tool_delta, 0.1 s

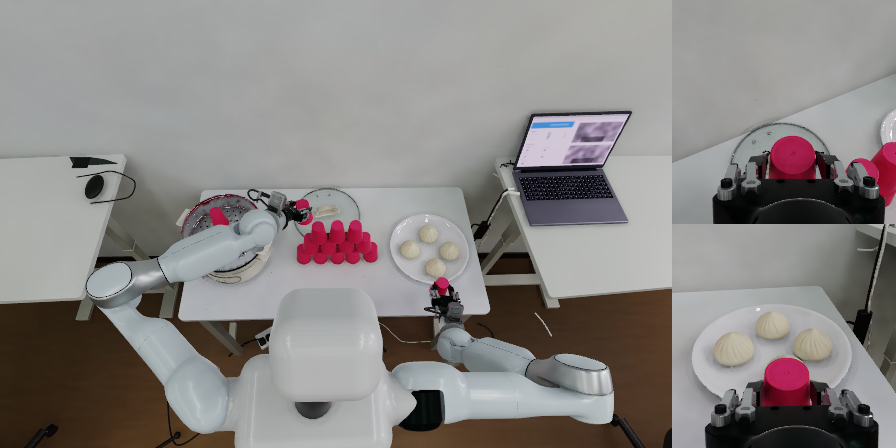R 366 1283 512, 10 54 84, 99 0 -12, 48. L -116 1060 701, 33 67 67, 90 0 -45, 47. Camera 1414, -1 86 51, 100 1 0

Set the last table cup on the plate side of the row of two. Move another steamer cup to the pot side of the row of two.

R524480495502501499490 L508562515494500505490
